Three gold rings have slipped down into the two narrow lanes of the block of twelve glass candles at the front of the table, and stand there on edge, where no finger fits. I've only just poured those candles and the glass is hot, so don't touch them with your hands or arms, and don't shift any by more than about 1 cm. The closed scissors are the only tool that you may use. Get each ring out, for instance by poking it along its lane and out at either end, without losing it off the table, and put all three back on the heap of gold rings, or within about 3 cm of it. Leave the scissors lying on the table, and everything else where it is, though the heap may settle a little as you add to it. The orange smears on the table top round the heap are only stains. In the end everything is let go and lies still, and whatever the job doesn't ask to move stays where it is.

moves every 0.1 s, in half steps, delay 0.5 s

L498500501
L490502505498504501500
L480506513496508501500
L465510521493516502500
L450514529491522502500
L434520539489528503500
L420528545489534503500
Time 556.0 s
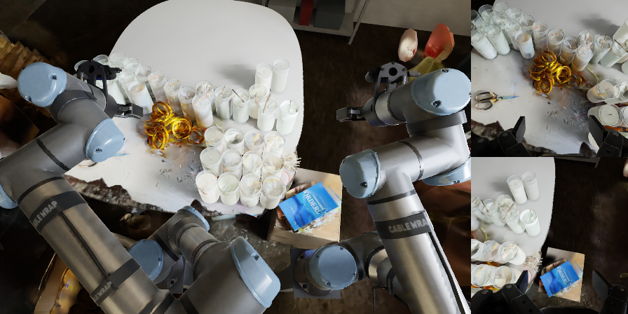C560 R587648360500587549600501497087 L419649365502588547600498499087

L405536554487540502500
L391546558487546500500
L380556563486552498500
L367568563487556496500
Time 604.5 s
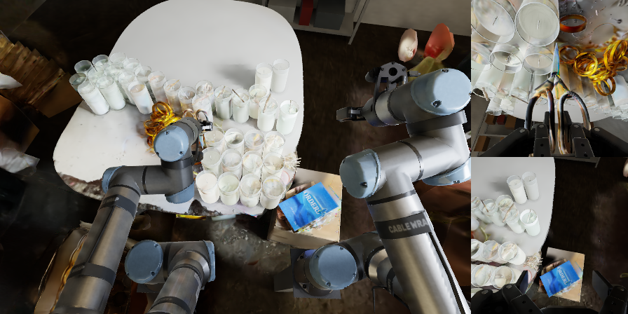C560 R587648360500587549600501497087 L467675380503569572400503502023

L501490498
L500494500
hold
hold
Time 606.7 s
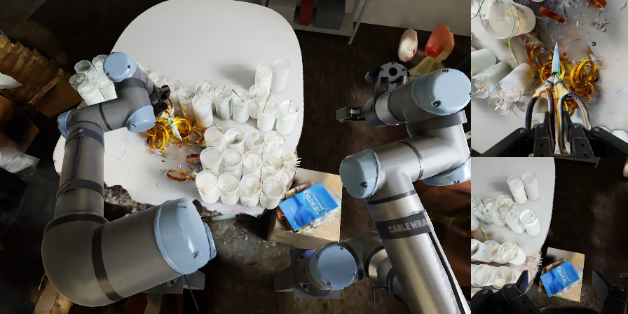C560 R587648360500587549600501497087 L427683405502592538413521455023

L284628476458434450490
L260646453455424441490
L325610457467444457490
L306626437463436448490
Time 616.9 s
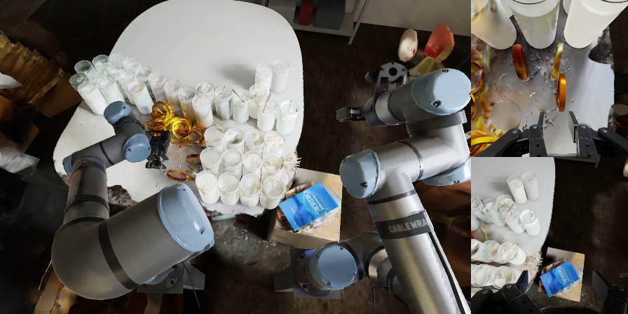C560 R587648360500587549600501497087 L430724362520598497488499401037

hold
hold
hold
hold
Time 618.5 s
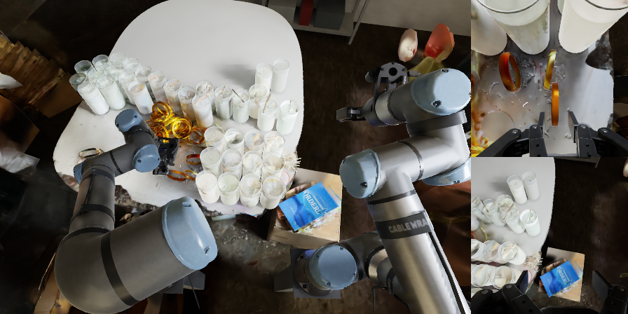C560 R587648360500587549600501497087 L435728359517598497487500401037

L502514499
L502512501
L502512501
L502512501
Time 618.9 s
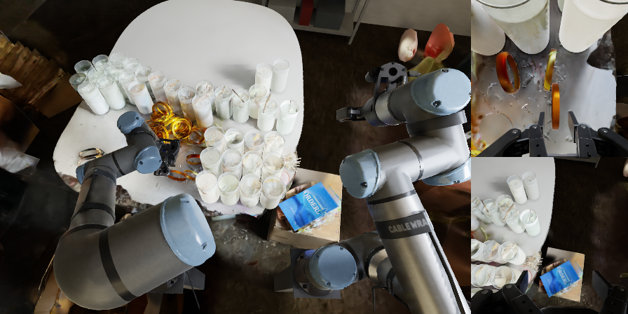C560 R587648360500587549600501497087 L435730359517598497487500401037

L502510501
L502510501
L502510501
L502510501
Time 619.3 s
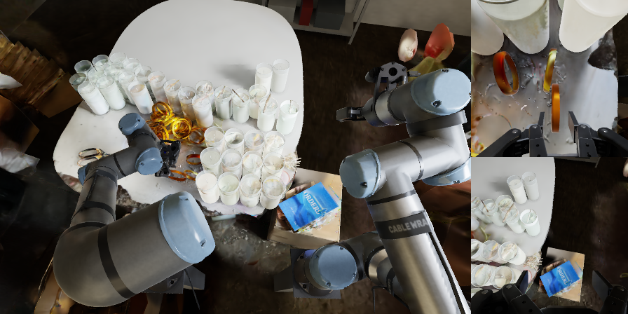C560 R587648360500587549600501497087 L435732359517598497487500401037

L502510501
L502510501
L502508501
L502508501
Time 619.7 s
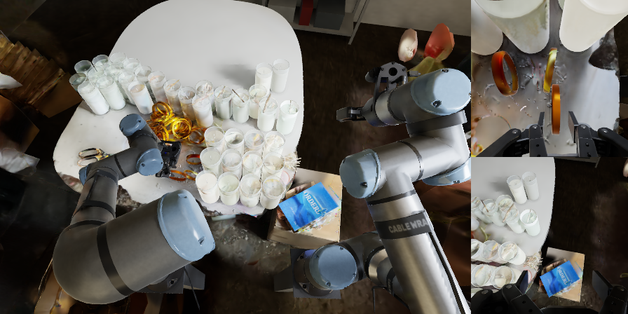C560 R587648360500587549600501497087 L436733359517598497487500401037

L502508501
L500506500
L500506500
hold
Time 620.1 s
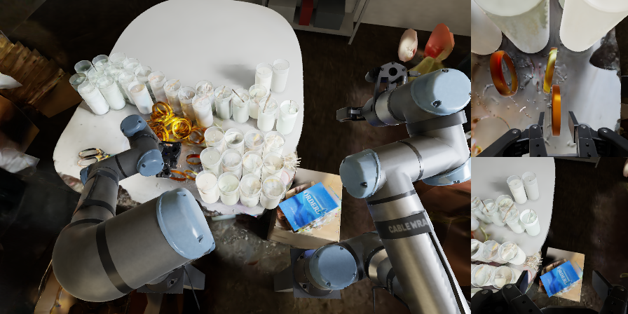C560 R587648360500587549600501497087 L436734359517598497487500401037

hold
hold
hold
hold
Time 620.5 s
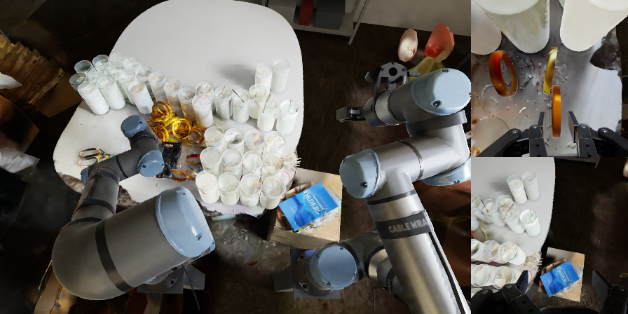C560 R587648360500587549600501497087 L436735359517598497487500401037

L500500500500500500463
L500500500500500500463
L500498500500500500463
hold
L500498500500500500477
L500498500500500500488
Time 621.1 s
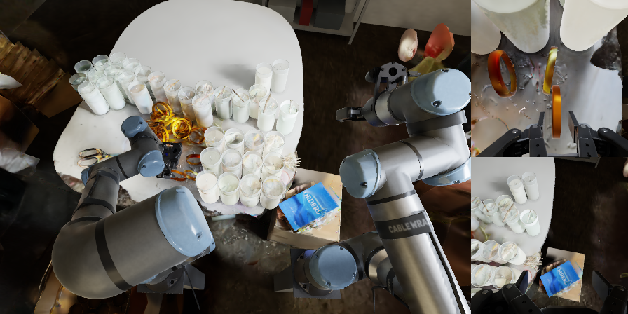C560 R587648360500587549600501497087 L436735359517598497487500401037

L472470504500500500488
L442440506500500500488
L441440508
L453452505
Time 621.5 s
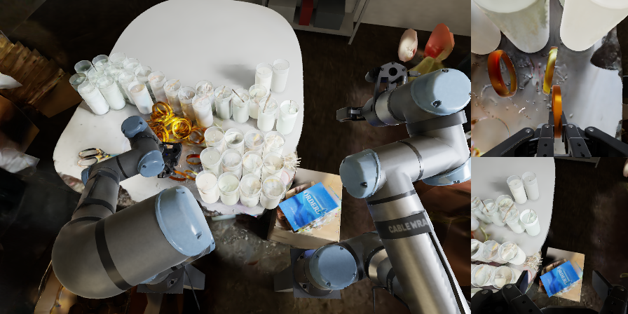C560 R587648360500587549600501497087 L436735359517598497487500401012

L470470504
L483484501
L491490502
L496494501
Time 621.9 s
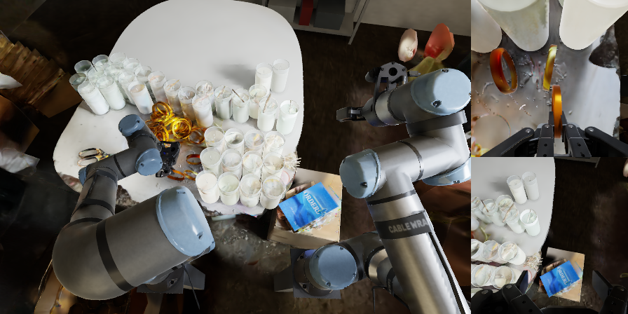C560 R587648360500587549600501497087 L433733359517598497487499401012

L498496501
hold
hold
hold
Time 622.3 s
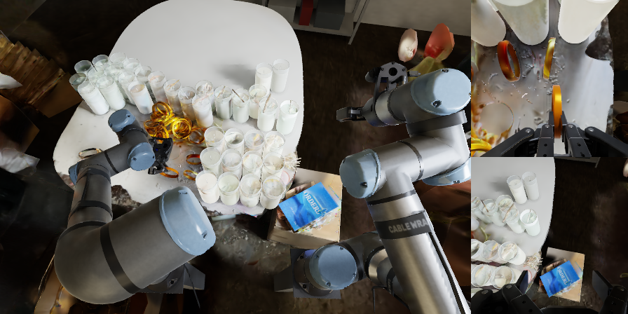C560 R587648360500587549600501497087 L429728360517598497487499401012

hold
L499500504502502501490
L489498516502510501490
L476492533504520501490
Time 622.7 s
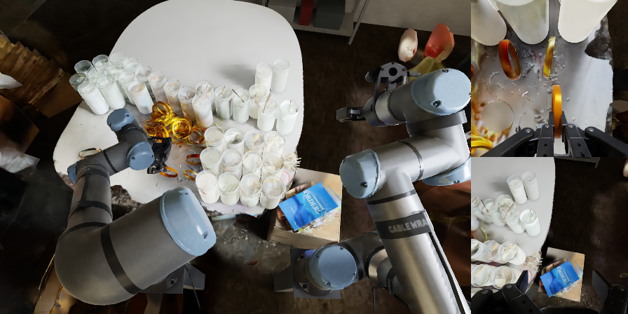C560 R587648360500587549600501497087 L428727360517598497487500401012

L460486553505532504490
L443482575507546504490
L426480595510556507490
L413480612510568509490
L402482628512576510490
L395486638511582512490
L388490647509586511490
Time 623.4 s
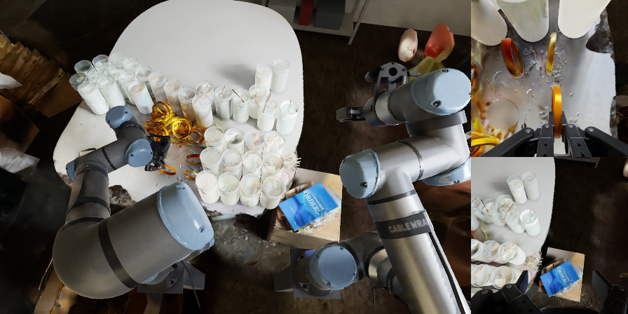C560 R587648360500587549600501497087 L426726363516599498480501402012

L388496648509588511490
L388504648507588512490
L391510643507586512490
L398514635505580512490
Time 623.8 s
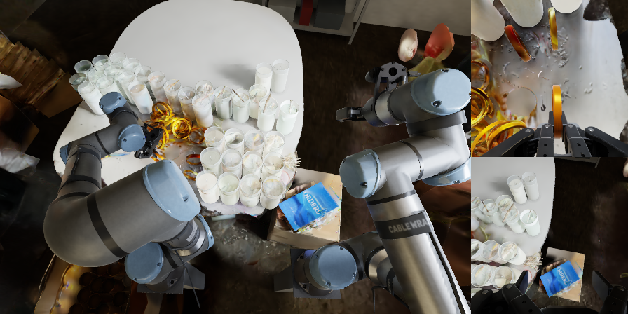C560 R587648360500587549600501497087 L416724376512599498455504411012

L408518621504574509490
L422520604504564509490
L437520586502552507490
L455516562501538504490
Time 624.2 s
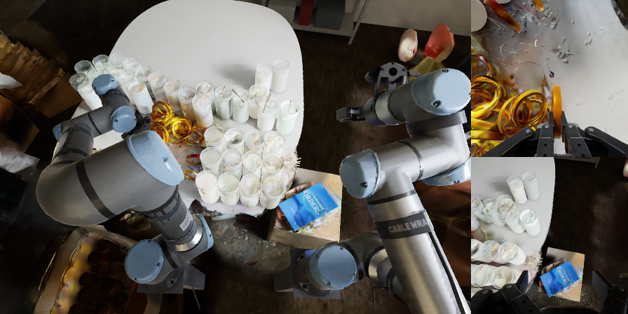C560 R587648360500587549600501497087 L403723393507600499426504433012

L471512542501524504490
L483508524499514502490
L492506512500508500490
L496504505
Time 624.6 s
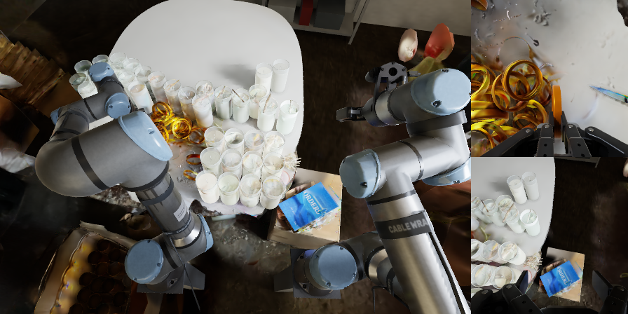C560 R587648360500587549600501497087 L392724408502600500409502459012

L499504502
L500504500
hold
hold
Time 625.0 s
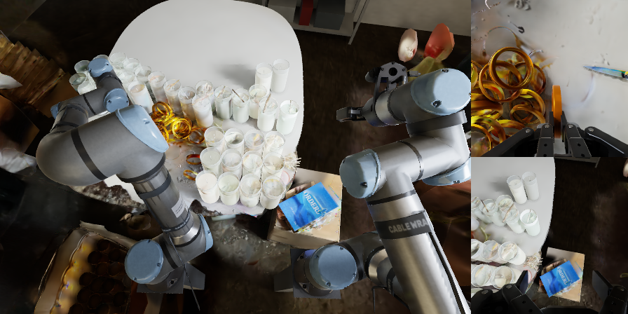C560 R587648360500587549600501497087 L387725414500600500404500470012

hold
hold
hold
hold
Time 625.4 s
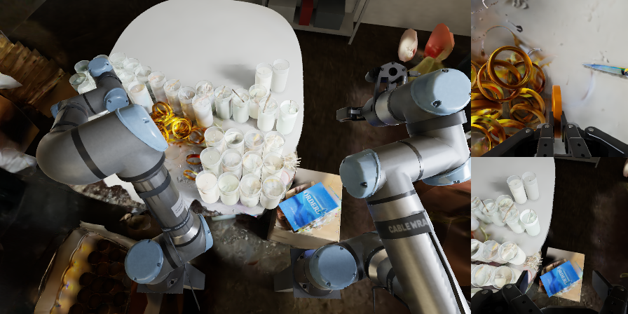C560 R587648360500587549600501497087 L387726415500600500404500472012

L502506501
L502514501
L504518501
L506522502
L506524502
L506522502
L506520502
L504518501
L504518501
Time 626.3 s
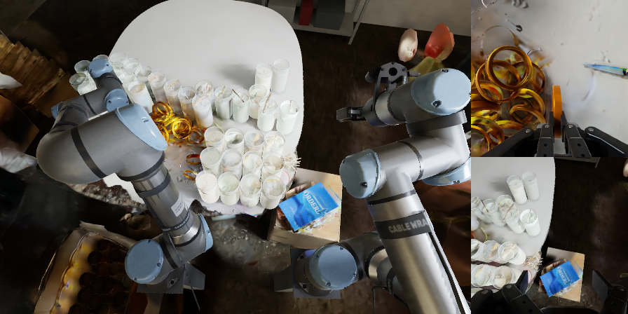C560 R587648360500587549600501497087 L387727415501600500404501472012

L504516499
L504514499
L504512499
L504512501
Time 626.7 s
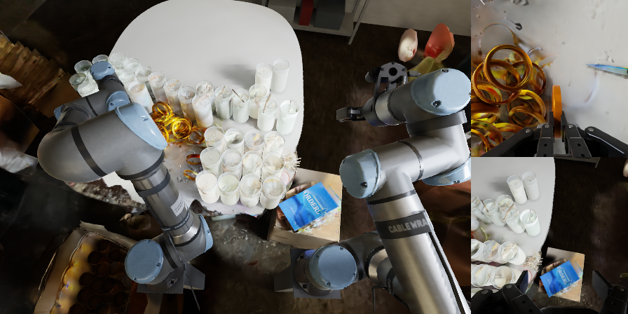C560 R587648360500587549600501497087 L387730415501600500404501472012

L504510501
L504510501
L504510501
L504510501
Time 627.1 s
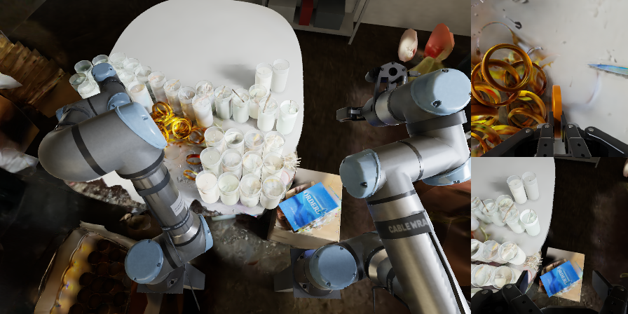C560 R587648360500587549600501497087 L388731415501600500404501472012

L502510501
L502510501
L502510499
L504510499
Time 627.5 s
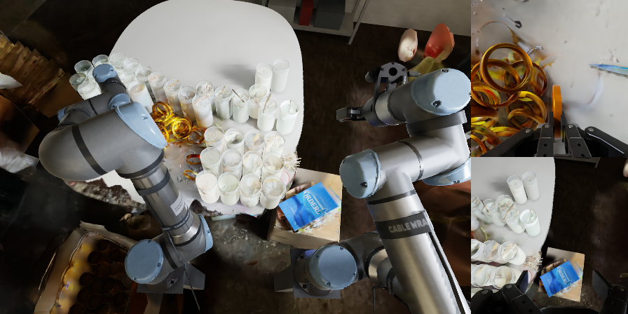C560 R587648360500587549600501497087 L388732415501600500404501472012

L504510499
L504508501
L502506501
hold
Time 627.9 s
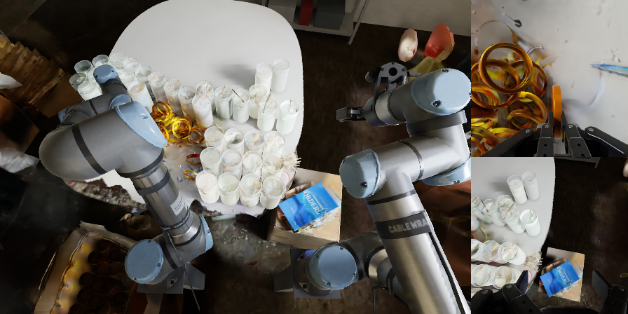C560 R587648360500587549600501497087 L388734415501600500404501472012

hold
hold
hold
L502500501499500502515
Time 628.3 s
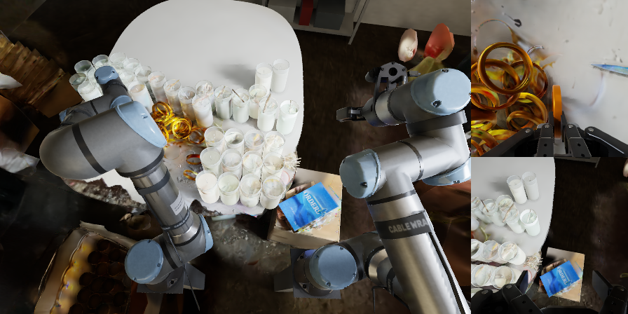C560 R587648360500587549600501497087 L389735415501600500404501472012

L502500499499500502515
L501500498500500500515
L501500498500500500515
L500460500500500500507
L500420500
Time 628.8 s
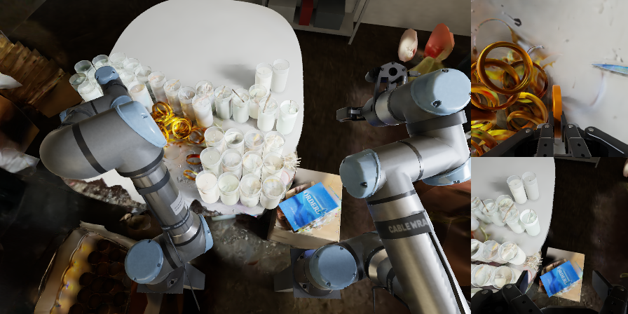C560 R587648360500587549600501497087 L389735415500600500404500472012

L500420500
L498430501
L498456501
L498474501
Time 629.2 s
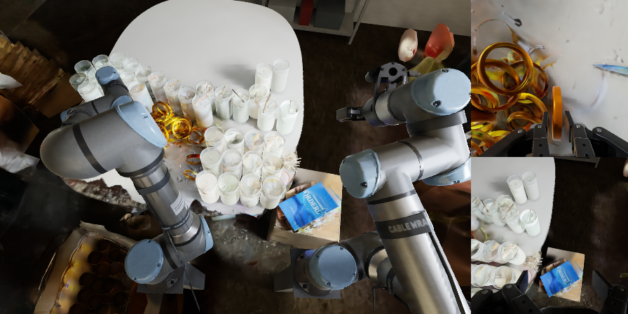C560 R587648360500587549600501497087 L389735415500600500404500472027

L498484501
L498490501
L499492502
L499496502
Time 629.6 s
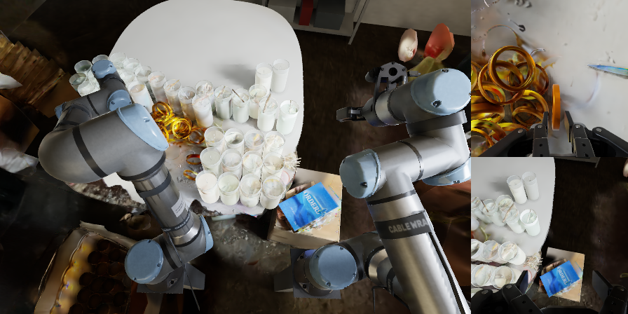C560 R587648360500587549600501497087 L389728415500600499404500472026

hold
hold
hold
hold
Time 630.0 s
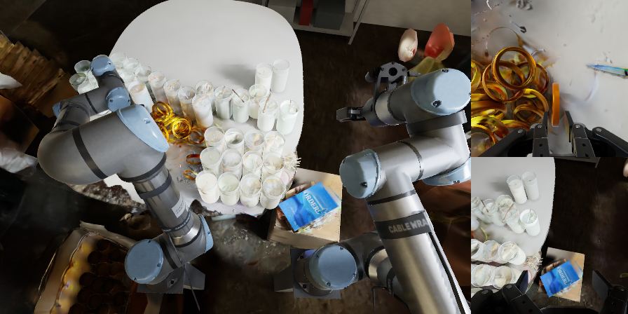C560 R587648360500587549600501497087 L389725415500600500404500472026

L502502499500498500500
L512502495501494498500
L524500490501486498500
L540500483501478496500
L557496477500468494500
L574496469500458492500
L588496463501450490500
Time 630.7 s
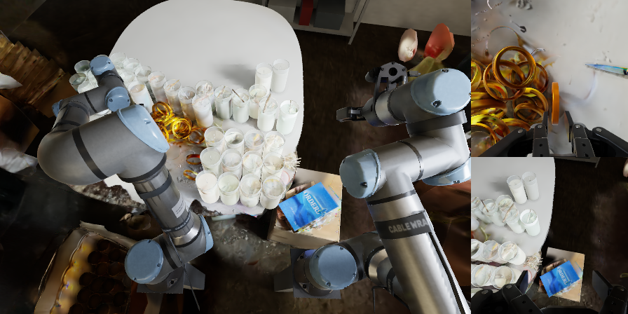C560 R587648360500587549600501497087 L389725415500600500404500472026

L601496454500442487500
L611496447498436487500
L619496441498432485500
L625496435496426484500
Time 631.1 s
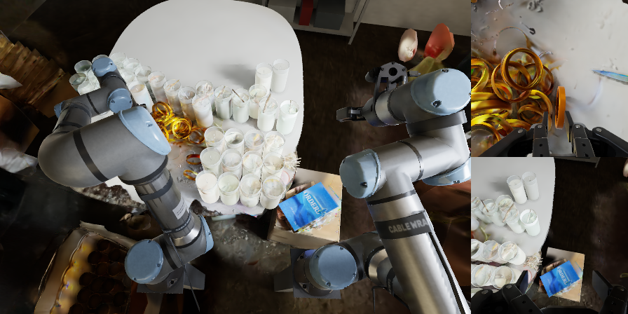C560 R587648360500587549600501497087 L393725414501600500407501464026

L629498429494424484500
L631500424492422483500
L629502421490420483500
L628504419489420482500
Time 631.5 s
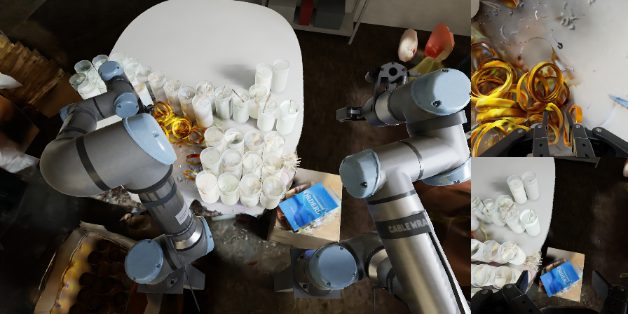C560 R587648360500587549600501497087 L404724409506600501418505443026

L624504418489422482500
L618506418488426484500
L611506420486430483500
L602508422486434485500
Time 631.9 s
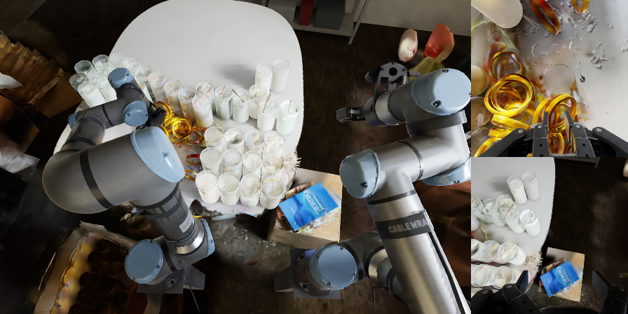C560 R587648360500587549600501497087 L419724401512599502440509421026

L592508427486440485500
L580508434487446488500
L569508443488454490500
L553508453490464493500
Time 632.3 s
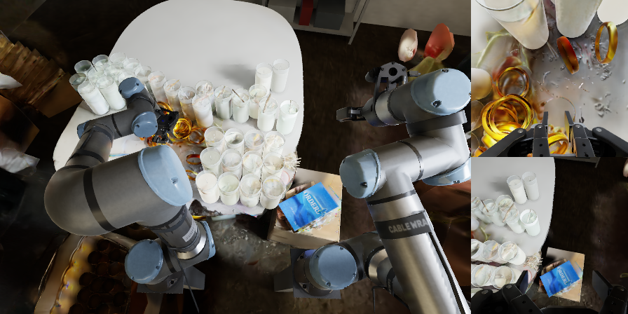C560 R587648360500587549600501497087 L434724391518598503469508405026

L539506466493474494500
L525504478495484496500
L514502487497490497500
L509502492
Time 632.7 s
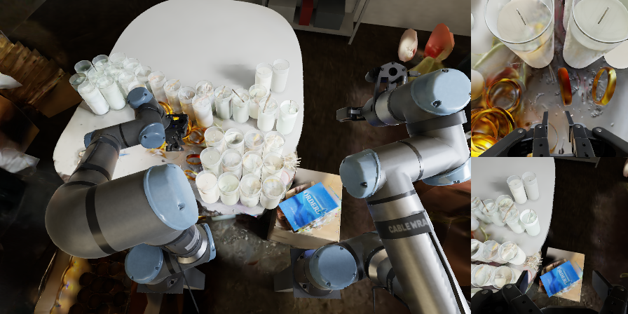C560 R587648360500587549600501497087 L445725383523597502494504400026

L506502495
L503502497
hold
hold
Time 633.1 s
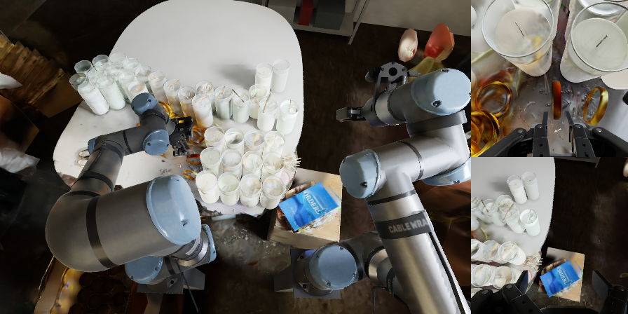C560 R587648360500587549600501497087 L450725378525597502507500400026

hold
hold
hold
L502506501500504500507
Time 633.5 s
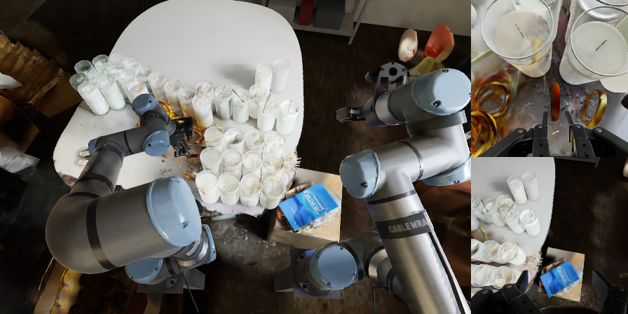C560 R587648360500587549600501497087 L451725378526597502509500400026

L506514502500506500507
L508520502500508500507
L508520502500508500507
L508522502500506500500
L506522502
L506522502
L506520502
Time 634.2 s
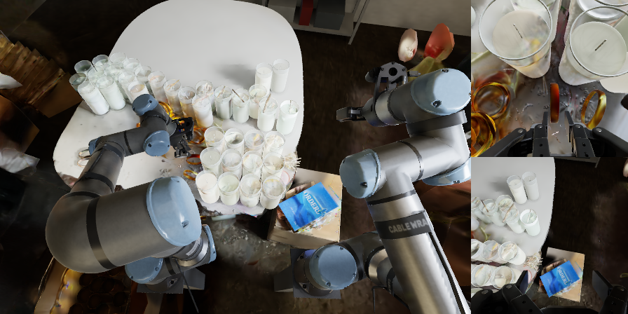C560 R587648360500587549600501497087 L451726377526597502508500400030

L504518501
L504518499
L504516499
L504514499
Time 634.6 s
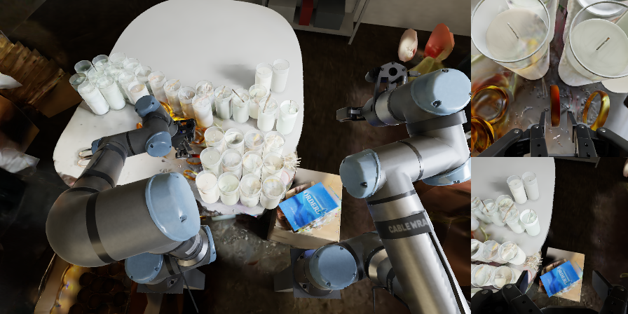C560 R587648360500587549600501497087 L452728378526596501505500400034

L504514501
L502512501
L502512501
L502510501
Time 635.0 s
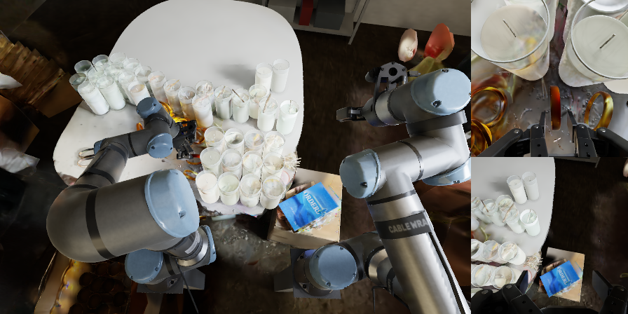C560 R587648360500587549600501497087 L453731378526596501505500400034

L502510501
L502510501
L502510501
L502510501
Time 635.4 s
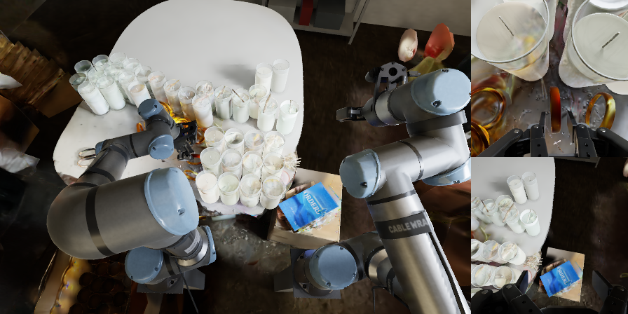C560 R587648360500587549600501497087 L453732378526597501505500400034

L502510501
L502510501
L502510501
L502508501
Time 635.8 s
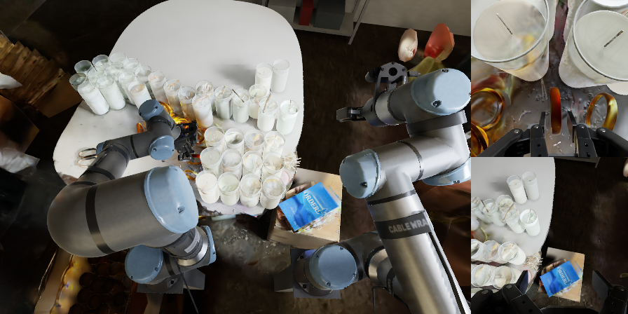C560 R587648360500587549600501497087 L454733378526597501505500400034

L502506501
L502504501
hold
hold
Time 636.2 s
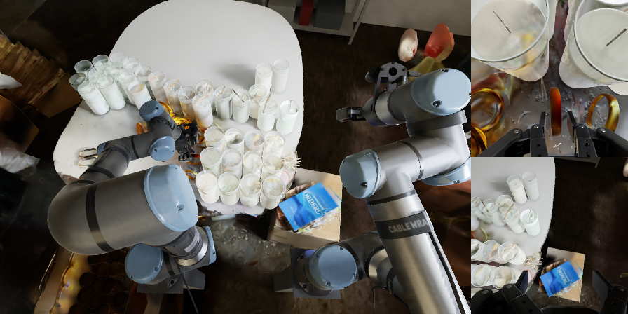C560 R587648360500587549600501497087 L454734378526597501505500400034

hold
hold
hold
L500500500500500500466
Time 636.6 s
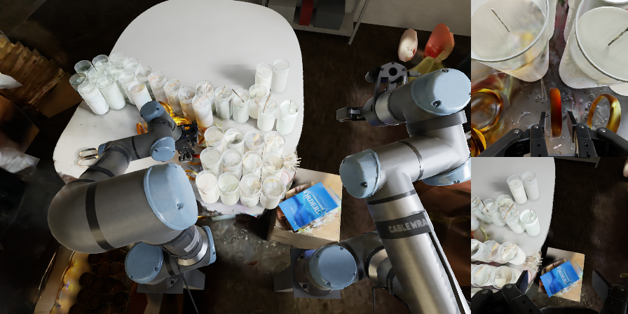C560 R587648360500587549600501497087 L454735378526597501505500400034

L500500500500500500466
L500500500500500500466
hold
L500500500500500500480
L500500500500500500488
L494470500500500500488
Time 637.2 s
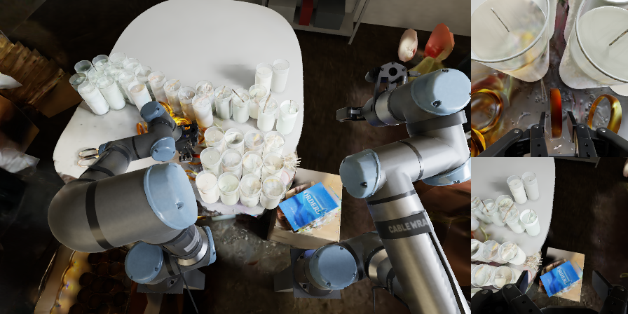C560 R587648360500587549600501497087 L454735378526597501505500400033

L487440500500500500488
L480410503
L476388505
L480410503
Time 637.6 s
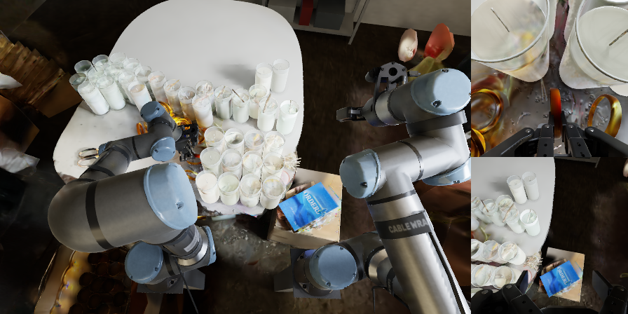C560 R587648360500587549600501497087 L454735378526597501505500400012

L487434502
L491460502
L496478501
L496488501
L498494501
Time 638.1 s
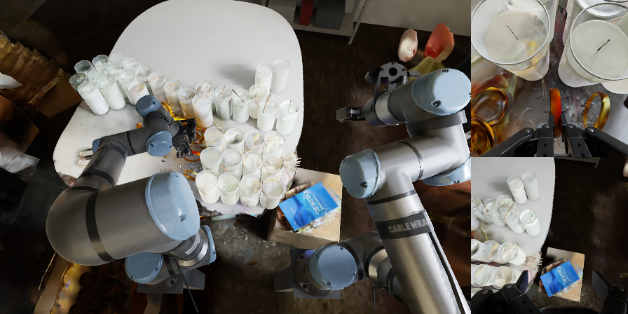C560 R587648360500587549600501497087 L452727378526596500505499400012

L498496501
hold
hold
hold
